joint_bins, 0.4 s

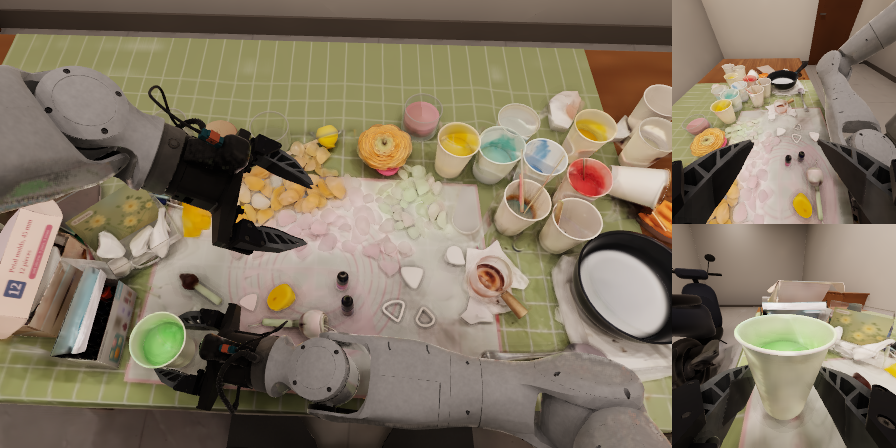R joints -55 -71 1 -100 37 6 -5, 239 267 55, 16 95 -26, 99 -17 0, 61. L joints 125 61 -97 -105 -101 -28 -51, 378 69 248, -4 -82 -57, -100 5 0, 78. Camera 119 14 748, 44 1 -90, 3 -100 0

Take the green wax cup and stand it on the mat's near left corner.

125 125 125 140 124 119 130 192 128 128 128 128 128 128 128 255
